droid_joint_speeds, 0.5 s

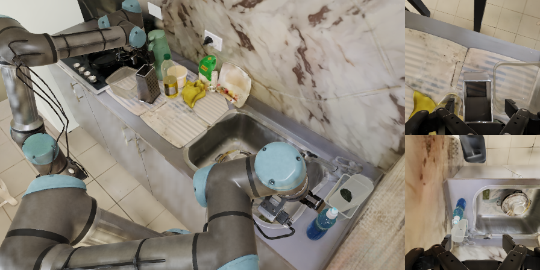R joints 44 -127 109 -96 -71 -41, 371 -455 662, 49 -5 -87, 3 100 -4, 87. L joints 89 -74 88 -104 -90 -17, 600 506 442, 0 0 -100, -28 96 0, 88. Camera -42 -522 1297, 47 44 -77, 69 -72 0

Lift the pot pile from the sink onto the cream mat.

[0.00, 0.00, 0.00, 0.00, 0.00, 0.00, 0.00, 0.00, -0.07, -0.03, 0.10, 0.00, 0.00, 0.00]
